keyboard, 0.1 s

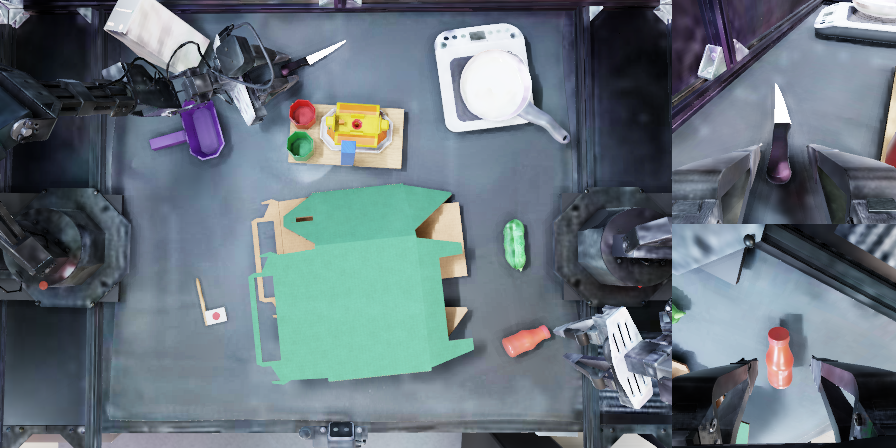R 369 789 -158, -42 91 5, 38 22 -90, 42. L -88 834 311, 84 40 37, 41 -1 -91, 33. Camera 852, -1 100 4, 100 1 0

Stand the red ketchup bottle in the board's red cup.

R> a1 f3
